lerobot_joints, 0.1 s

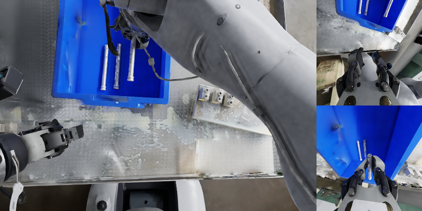R joints 34 -98 -49 -55 82 38 53, 511 37 138, 7 16 -98, -7 -98 -17, 11. L joints -78 -25 51 -136 -89 52 -27, 290 146 245, 19 -38 -90, 23 -88 42, 32. Camera 304 8 694, 8 -5 -100, -1 -100 5
{"right_j1.pos": 34.4, "right_j2.pos": -98.3, "right_j3.pos": -48.7, "right_j4.pos": -54.5, "right_j5.pos": 82.4, "right_j6.pos": 38.4, "right_j7.pos": 53.1, "right_grip.pos": 9, "left_j1.pos": -78.2, "left_j2.pos": -24.5, "left_j3.pos": 51.3, "left_j4.pos": -136.0, "left_j5.pos": -88.7, "left_j6.pos": 52.5, "left_j7.pos": -26.8, "left_grip.pos": 26}

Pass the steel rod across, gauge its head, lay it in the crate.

{"right_j1.pos": 26.1, "right_j2.pos": -100.0, "right_j3.pos": -48.9, "right_j4.pos": -51.0, "right_j5.pos": 82.3, "right_j6.pos": 36.8, "right_j7.pos": 48.6, "right_grip.pos": 0, "left_j1.pos": -78.2, "left_j2.pos": -24.5, "left_j3.pos": 51.3, "left_j4.pos": -136.0, "left_j5.pos": -88.7, "left_j6.pos": 52.5, "left_j7.pos": -26.8, "left_grip.pos": 27}
